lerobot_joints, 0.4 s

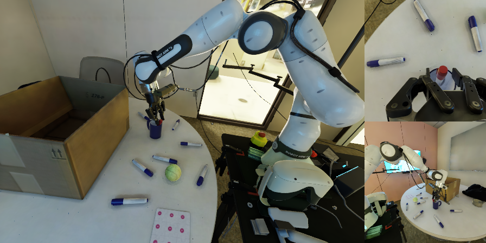R joints -4 46 -11 -85 9 108 -1, 596 -139 114, -36 11 -93, 31 95 -1, 52. Camera 445 532 553, 4 -85 -53, -98 -13 14
{"j1.pos": -4.4, "j2.pos": 45.6, "j3.pos": -11.3, "j4.pos": -84.9, "j5.pos": 9.5, "j6.pos": 107.8, "j7.pos": -1.3, "grip.pos": 59}

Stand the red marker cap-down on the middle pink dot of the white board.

{"j1.pos": -4.3, "j2.pos": 44.8, "j3.pos": -11.2, "j4.pos": -86.3, "j5.pos": 9.5, "j6.pos": 108.7, "j7.pos": -1.3, "grip.pos": 59}
